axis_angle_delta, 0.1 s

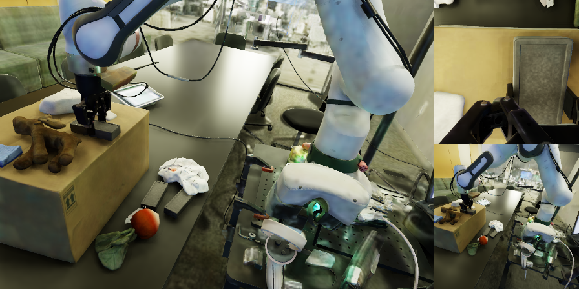R 653 104 281, -2 1 -100, -9 100 1, 53. Camera 190 656 678, 16 -84 -52, -95 -27 15

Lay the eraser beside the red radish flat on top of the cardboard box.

position: 1.1 -0.2 -0.6; rotation: -0.20 -0.93 0.32 1.0; gripper: 1.2
